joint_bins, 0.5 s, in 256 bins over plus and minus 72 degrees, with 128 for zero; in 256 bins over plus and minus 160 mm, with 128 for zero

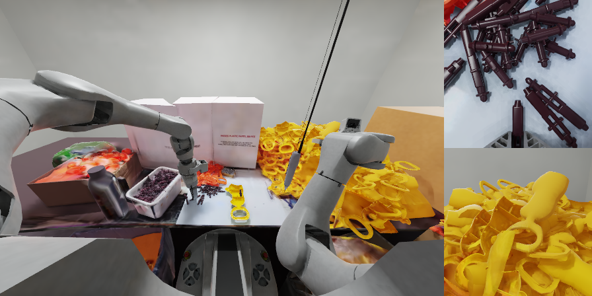R joints -64 16 17 -141 -76 -75 53, 318 -491 308, 83 -45 -34, -48 -88 0, 119. L joints -20 35 126 -92 -92 60 -8, 249 177 16, 4 -3 -100, -82 -57 -1, 6. Base. Camera -241 24 573, 89 0 -46, 1 -100 0

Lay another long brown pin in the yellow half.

128 128 128 128 128 128 128 252 124 129 127 126 127 131 126 4 128 128 128
